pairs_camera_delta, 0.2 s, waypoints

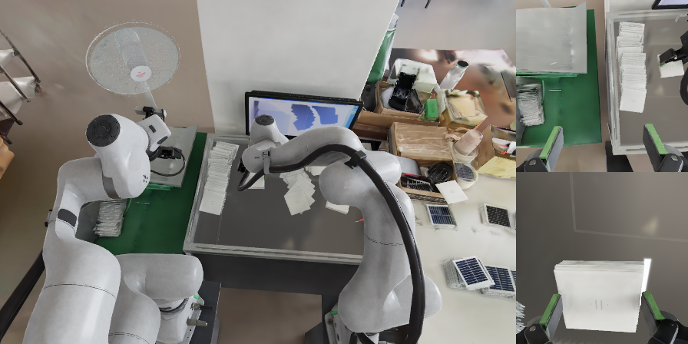R -17 21 1335, -12 60 79, 99 7 10, 90. L -300 -53 939, 2 9 100, 100 9 -3, 91. Camera 1145, 3 -55 -83

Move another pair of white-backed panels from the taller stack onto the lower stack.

R: position x=-3 y=+2 z=+0 rotation rx=+1.2 ry=+3.0 rz=-0.2 grip=+1 | L: grip=+1
